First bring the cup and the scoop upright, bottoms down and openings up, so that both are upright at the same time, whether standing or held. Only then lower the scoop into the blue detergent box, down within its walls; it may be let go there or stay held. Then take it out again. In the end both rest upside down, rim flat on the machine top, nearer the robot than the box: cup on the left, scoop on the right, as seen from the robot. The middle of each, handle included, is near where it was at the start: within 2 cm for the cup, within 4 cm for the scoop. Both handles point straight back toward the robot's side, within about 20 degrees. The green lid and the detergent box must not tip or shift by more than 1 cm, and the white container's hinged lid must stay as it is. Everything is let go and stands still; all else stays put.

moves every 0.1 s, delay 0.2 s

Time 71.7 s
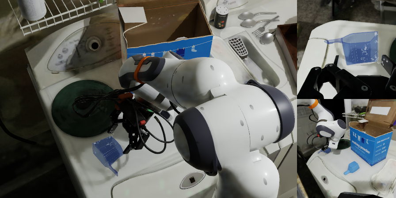C556 R472787401446575461442501582087e537657343

R493518502
R494513503
R494510504
R495509504
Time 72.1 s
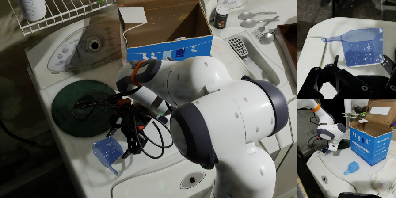C556 R471792400446575461442501581087e536659346

R495508504
R495508504
R495508504
R496507503
R497506503
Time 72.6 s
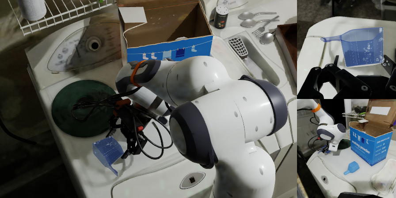C556 R470793401446575461442501581087e536659347

R498503504
R500500504
R501499503
R501498502
